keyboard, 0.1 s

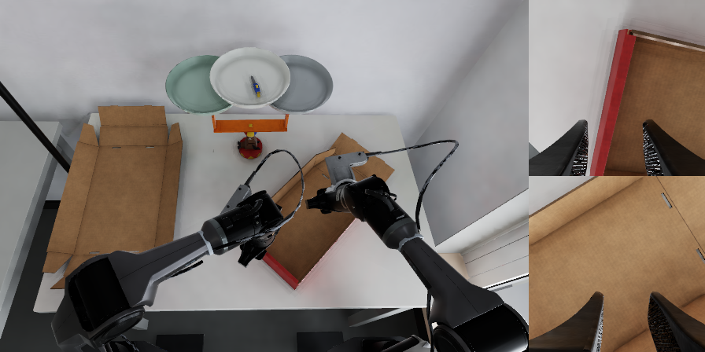R 176 718 332, -11 93 35, 97 2 23, 34. L 17 739 237, 1 100 9, 51 -8 86, 40. Camera 850, 3 87 48, 100 -3 0

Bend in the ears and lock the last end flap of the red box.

R> d3 w8 e2 L> d4 s3 i1 e2 x1
